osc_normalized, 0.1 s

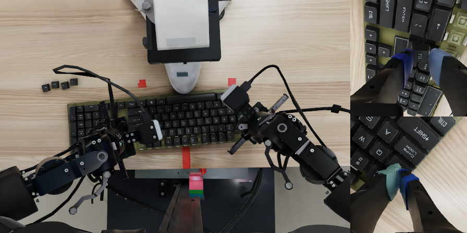R 198 -134 39, 20 18 -96, 70 -71 2, 0. L 168 139 60, 21 -6 -98, -95 -24 -19, 16. Camera 147 -7 853, 7 4 -100, -1 -100 -4

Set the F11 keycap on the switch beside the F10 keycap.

[0.000, 0.000, 0.000, 0.000, 0.000, 0.000, 1.00, -0.022, -0.024, -0.004, 0.007, -0.001, 0.001, 0.79]
